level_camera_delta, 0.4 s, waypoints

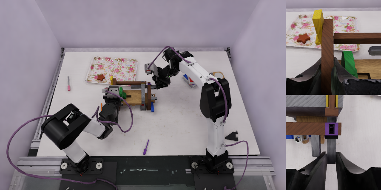R 80 843 583, -63 78 -1, -2 0 100, 13. L -140 826 538, -2 -1 100, 100 1 2, 14. Camera 952, 0 85 53, 100 0 0

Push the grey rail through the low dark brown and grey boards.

R499501501499501500497 L499500500500500500486
